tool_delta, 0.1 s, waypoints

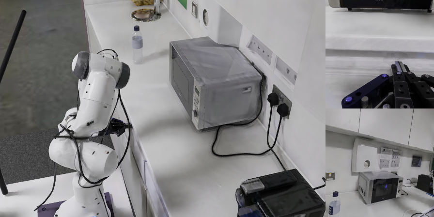R -158 1253 1531, 93 14 33, 34 -1 -94, 0. Camera 1201, 0 60 80, 100 0 0

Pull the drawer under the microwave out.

R467504484498491501500
